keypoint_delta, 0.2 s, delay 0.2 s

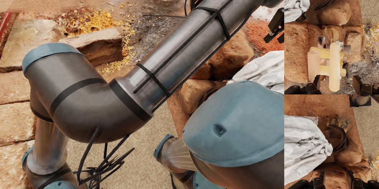R 456 290 371, 0 100 0, -100 0 -3, 45. L 265 312 533, 22 93 30, -97 24 -3, 65. Camera 841, 4 89 46, 100 -5 0

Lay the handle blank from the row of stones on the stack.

R500500500504500500495500500 L487479491485506500527490501
